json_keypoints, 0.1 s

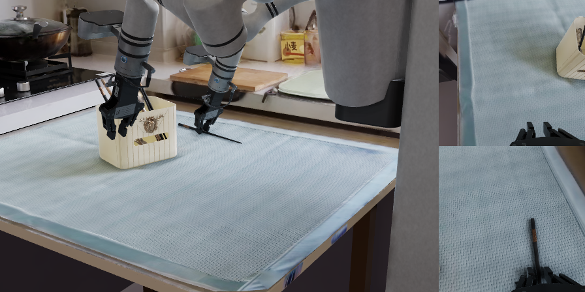R 502 -152 14, 42 -8 -90, -18 -98 0, 20. L 370 327 153, 37 -8 -92, -20 -98 1, 20. Camera -435 1183 511, 52 -79 -32, -84 -55 -1
{"right": {"points": [451.1, -142.7, 122.0, 505.4, -132.7, 13.6, 498.0, -172.1, 13.7]}, "left": {"points": [325.1, 336.8, 264.2, 365.8, 307.4, 153.4, 373.9, 346.2, 153.2]}}

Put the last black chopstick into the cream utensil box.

{"right": {"points": [451.2, -142.8, 122.1, 504.4, -137.6, 13.6, 498.9, -167.2, 13.7]}, "left": {"points": [325.2, 336.6, 264.2, 365.7, 307.2, 153.3, 373.9, 346.3, 153.1]}}
